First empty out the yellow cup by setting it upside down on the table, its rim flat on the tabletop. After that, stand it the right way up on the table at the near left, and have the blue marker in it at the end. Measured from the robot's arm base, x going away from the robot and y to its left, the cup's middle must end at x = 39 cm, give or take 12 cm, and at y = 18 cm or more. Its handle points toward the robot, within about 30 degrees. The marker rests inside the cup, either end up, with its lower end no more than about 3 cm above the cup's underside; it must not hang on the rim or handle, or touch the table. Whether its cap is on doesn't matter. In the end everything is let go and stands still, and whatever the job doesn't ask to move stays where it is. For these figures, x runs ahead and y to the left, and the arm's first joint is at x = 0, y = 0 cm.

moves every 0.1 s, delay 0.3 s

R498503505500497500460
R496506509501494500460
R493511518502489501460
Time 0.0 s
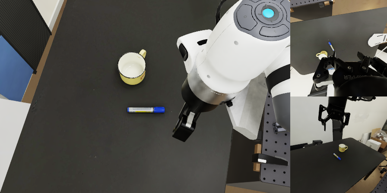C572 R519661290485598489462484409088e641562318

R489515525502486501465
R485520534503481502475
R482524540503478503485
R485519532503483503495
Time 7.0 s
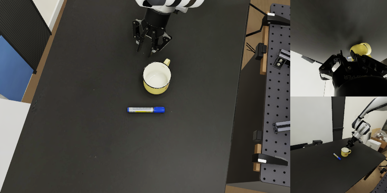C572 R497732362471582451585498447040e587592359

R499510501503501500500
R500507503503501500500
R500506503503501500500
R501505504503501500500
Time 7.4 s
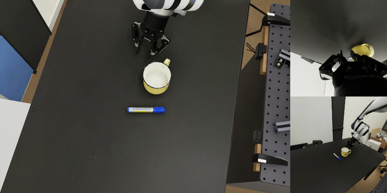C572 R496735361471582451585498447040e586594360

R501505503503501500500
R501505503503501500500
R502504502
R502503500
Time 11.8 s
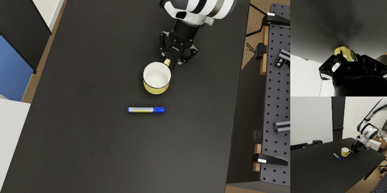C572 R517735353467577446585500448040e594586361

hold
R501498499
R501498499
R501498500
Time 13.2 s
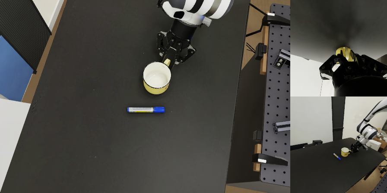C572 R516736353466577445585500448026e594587362

R503500498500500499487
R503500499500500499487
R503500499500500499487
R502500499
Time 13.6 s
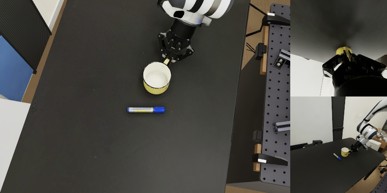C572 R516736353466577445585500448013e594587362

hold
hold
hold
R499495501502500498490
R499490501505499497490
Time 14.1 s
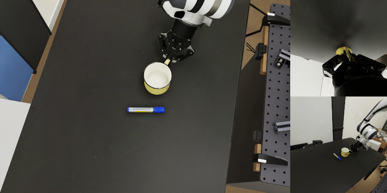C572 R516735353467577445585500448013e594587361

R498482502509498495490
R497475503512497493490
R496469504517497491490
R496467504520496490490
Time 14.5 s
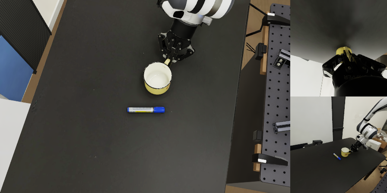C572 R516733353471580448586499449013e595584357

R495468504522496489490
R495470505523496489490
R494476506524496489490
R494480507524496490490
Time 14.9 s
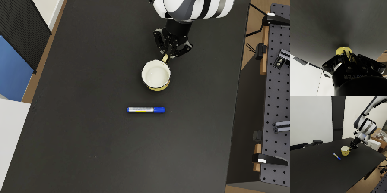C572 R514725354481591462588499453013e596579348

R493485508524496490490
R491488508524496490490
R489490508524496490490
R487491507523496490490
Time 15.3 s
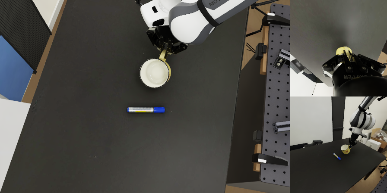C572 R513718355495599486591499458013e598574338

R486492507523496490490
R485493507524495490490
R485497507524495490490
R484501506525495490490
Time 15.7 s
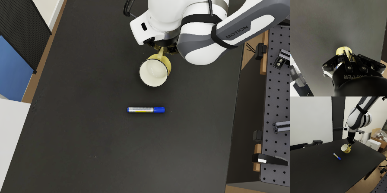C572 R511713356504599512593501463013e598574331

R483507505525496490490
R482510505526496490490
R482514503526496490490
R482517502526495491490
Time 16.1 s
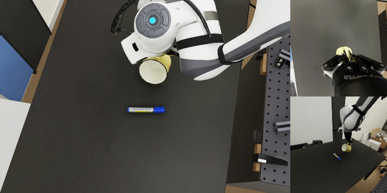C572 R509710356512591540595501470013e594576323

R483520502523496492490
R485520502519497493490
R487518504515498495490
R488516505512499496490
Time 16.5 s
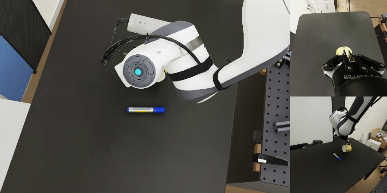C572 R507712354515579559597501474013e588581317

R490514505510499496490
R491512504508499497490
R492512504505499497490
R494512504504500498490
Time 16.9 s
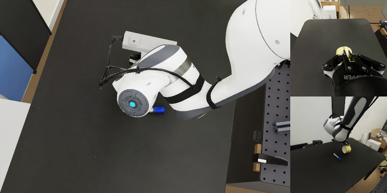C572 R505715354516571569597501476013e583586312

R495511505503500498490
R495511505503500498490
R495509504502500498490
R495509503
